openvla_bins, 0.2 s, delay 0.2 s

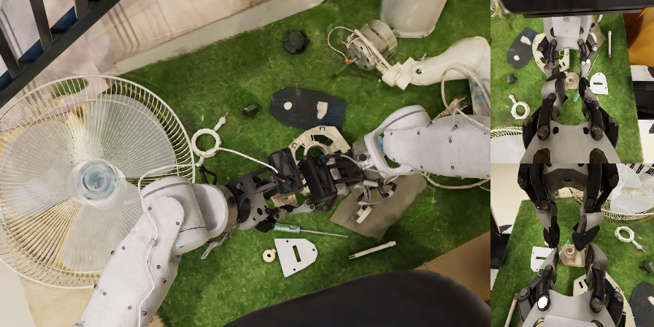R 71 61 1004, -86 41 30, -34 -90 25, 50. L 65 63 970, 69 -5 73, 34 90 -26, 22. Camera 1074, 0 -26 -96

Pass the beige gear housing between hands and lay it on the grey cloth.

142 125 129 130 129 137 18 122 128 123 129 128 128 127
